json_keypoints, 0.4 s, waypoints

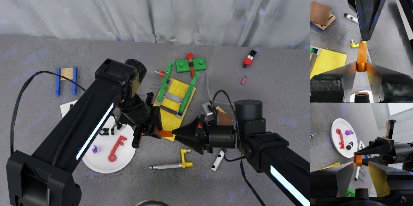R 335 -62 171, 12 93 -36, 38 29 88, 28. L 347 -14 143, -41 -51 -76, -91 25 32, 18. Camera 235 0 768, 31 -1 -95, -2 -100 0
{"right": {"points": [321.0, -173.4, 214.2, 326.0, -69.3, 150.2, 344.3, -55.3, 192.4]}, "left": {"points": [396.4, 46.6, 234.1, 330.0, -9.6, 149.2, 364.6, -19.1, 136.9]}}

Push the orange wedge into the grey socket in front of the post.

{"left": {"points": [395.0, 47.0, 238.9, 336.5, -12.2, 151.8, 354.7, -17.2, 145.2]}}
